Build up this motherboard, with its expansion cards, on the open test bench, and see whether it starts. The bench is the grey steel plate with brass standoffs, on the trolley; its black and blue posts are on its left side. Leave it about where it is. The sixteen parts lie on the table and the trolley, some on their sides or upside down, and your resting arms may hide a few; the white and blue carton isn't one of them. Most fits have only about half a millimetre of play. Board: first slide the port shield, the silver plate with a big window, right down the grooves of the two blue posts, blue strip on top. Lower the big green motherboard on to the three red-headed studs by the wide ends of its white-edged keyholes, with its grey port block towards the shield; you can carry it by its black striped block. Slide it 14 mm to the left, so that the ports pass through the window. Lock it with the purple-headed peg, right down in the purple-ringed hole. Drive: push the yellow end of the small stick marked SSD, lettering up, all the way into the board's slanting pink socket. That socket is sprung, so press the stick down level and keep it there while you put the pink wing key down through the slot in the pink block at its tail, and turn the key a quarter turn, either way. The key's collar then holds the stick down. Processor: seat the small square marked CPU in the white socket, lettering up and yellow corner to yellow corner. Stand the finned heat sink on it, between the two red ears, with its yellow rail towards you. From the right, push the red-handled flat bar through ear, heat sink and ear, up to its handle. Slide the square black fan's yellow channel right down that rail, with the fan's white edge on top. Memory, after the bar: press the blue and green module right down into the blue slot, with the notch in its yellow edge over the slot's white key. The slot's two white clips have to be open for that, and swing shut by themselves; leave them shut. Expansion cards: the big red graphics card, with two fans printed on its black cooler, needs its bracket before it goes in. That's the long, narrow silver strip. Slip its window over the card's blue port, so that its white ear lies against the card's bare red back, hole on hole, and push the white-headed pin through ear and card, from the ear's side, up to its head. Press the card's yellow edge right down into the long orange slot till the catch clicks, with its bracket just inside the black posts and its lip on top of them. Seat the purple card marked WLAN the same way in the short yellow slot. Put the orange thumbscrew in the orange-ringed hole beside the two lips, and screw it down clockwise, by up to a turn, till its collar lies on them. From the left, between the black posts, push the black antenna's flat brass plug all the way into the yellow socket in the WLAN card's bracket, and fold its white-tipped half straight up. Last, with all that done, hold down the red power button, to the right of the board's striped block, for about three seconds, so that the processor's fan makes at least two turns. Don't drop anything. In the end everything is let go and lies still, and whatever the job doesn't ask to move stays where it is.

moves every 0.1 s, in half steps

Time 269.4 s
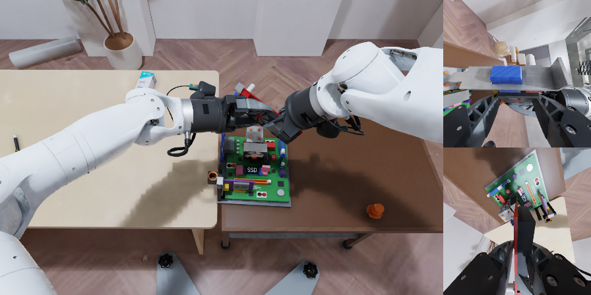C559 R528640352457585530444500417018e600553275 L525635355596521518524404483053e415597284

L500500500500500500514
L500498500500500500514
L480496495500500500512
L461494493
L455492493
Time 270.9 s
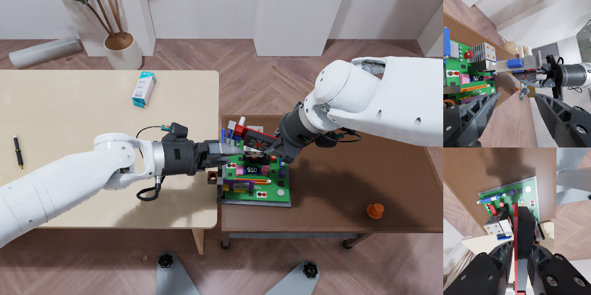C559 R529654342465593515470504405018e594554279 L508651335593530522534408482066e402599266

R505538482495480488490 L501556448498500506500
R503538482495480490490 L501556448498500506500
R501540488495478490490 L499556450496500506500
R499542488493478490490 L499554450
R497536492495482490490 L499546458498500504500
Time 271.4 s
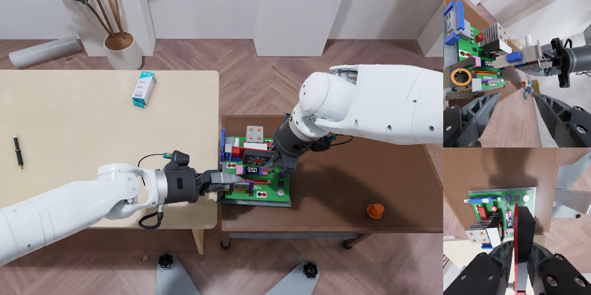C559 R529663338472596504489501401018e588557284 L508664324591535522539410482066e400601262

R496534496498488494490 L498538464
R494532500500494498490e493522515 L496532470498500504500
R496530500 L496530472
R496520500498498500490 L499520480
R498516502 L499510488
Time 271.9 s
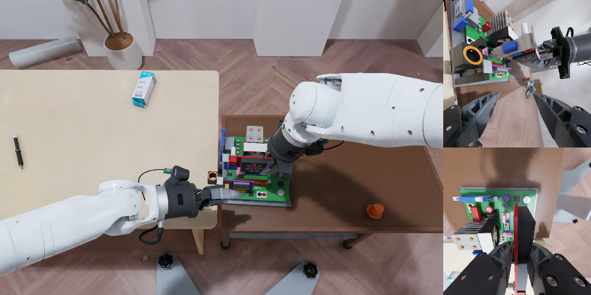C559 R528670338473596502494500400018e585561287 L507670318590537522541410483066e400602261

R498516502 L500504494
R498516500 L500504496
R498514500 L500504496
R498514502 L500504496
R498516502
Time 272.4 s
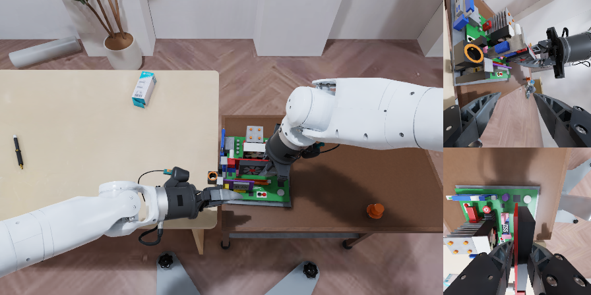C559 R527673338473596501494500400018e584563289 L507671318590537522541410483066e400602261

R498512502
R500506500
hold
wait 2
R496502500
R492506501
